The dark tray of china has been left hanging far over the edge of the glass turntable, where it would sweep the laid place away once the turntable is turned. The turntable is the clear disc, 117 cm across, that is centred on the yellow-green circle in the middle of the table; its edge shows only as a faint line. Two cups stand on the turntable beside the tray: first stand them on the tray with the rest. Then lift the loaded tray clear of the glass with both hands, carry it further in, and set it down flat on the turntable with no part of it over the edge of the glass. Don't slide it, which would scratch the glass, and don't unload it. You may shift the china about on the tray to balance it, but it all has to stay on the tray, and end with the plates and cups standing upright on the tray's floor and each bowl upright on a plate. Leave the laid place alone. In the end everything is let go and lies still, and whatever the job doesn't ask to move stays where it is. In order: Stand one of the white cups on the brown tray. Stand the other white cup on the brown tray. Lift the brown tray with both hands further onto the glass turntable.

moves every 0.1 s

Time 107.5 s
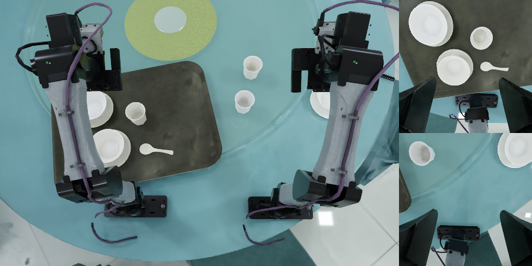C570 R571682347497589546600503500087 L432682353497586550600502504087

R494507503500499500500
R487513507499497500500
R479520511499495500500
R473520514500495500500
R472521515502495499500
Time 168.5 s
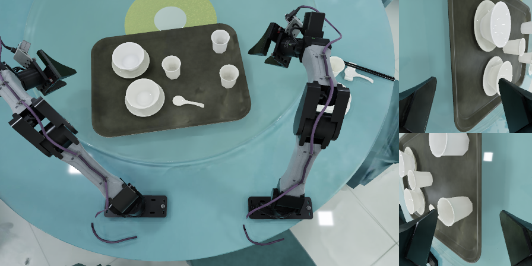C570 R546730403434558549568573505087 L386723386547552571568427509086

R500484493502497501500 L495496489496499504500
R500483494503498501500 L495496489496499504500
R500483495503498501500 L495496490496499504500
R500483495503498501500 L495496490496499504500
R500483495503498501500 L495497491496498504500
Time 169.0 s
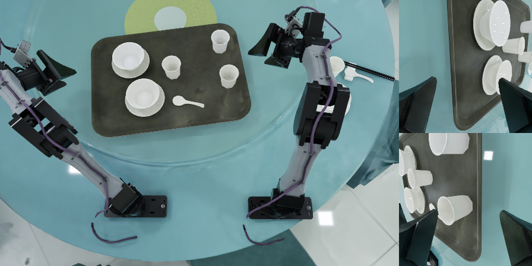C570 R545730403434558548568573505087 L386722386547553571568427509086

R500483495503498501500 L495498491496498504500
R500483495503498501500 L495498491496498504500
R500483495503498501500 L495499491496498504500
R501484496503498501500 L495500491496498504500
R501488498 L495500491496498504500
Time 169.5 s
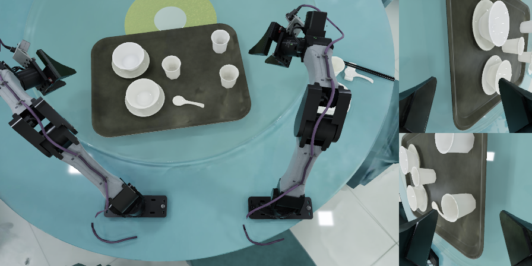C570 R546727402433556548567574508087 L386721386547552571568427508086

R500494499 L495501491496498503500
R500498500 L495501491496498503500
R500498501 L495502491496498503500
R500498501 L495502491496498503500
R500498501 L495502491496498503500
R500498501 L495502491496498503500
R500498501 L495502491496498503500
R500498501 L496502491495499503500
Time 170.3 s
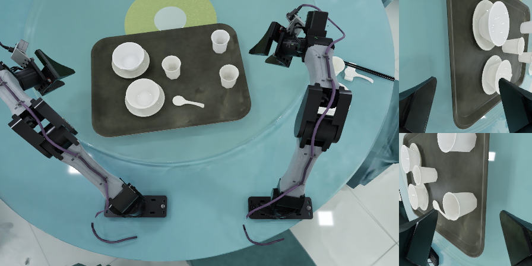C570 R546726401432556548567574508087 L385720385546553571569428509086

R500498502 L497504493496499502500
R500498502 L499505495496500501500
R500498502 L500505497497500501500
R500498502 L500504497497500501500
R500498502 L500504497
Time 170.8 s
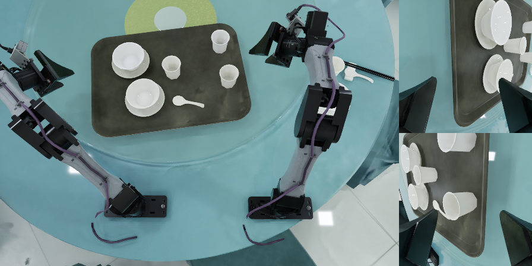C570 R546726401432556548567574508087 L385721384545554571570429510086

R500498502 L500504497
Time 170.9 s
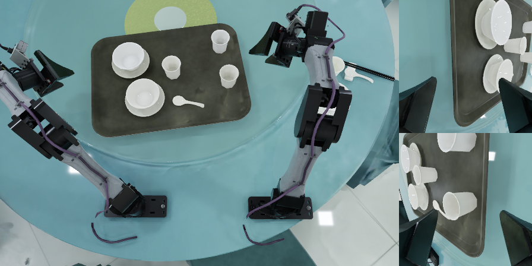C570 R546726401432556548567574508087 L385721384545554571570429510086

done
